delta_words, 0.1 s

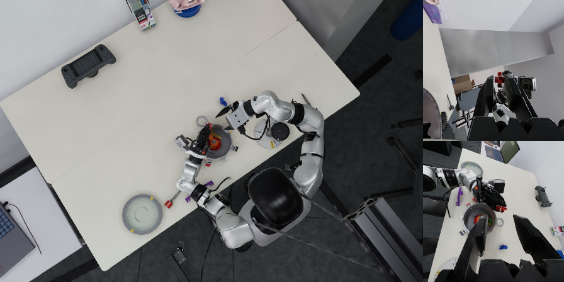R 26 1197 303, -77 59 -25, -50 -31 80, 41. L -23 1234 294, 34 -46 82, -19 -89 -42, 16. Camera 1440, -1 98 20, 100 1 0

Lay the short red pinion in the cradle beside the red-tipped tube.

R left 3 away 3 cw 1 open 1 L right 6 up 7 near 1 tipaway 2 cw 1 close 16
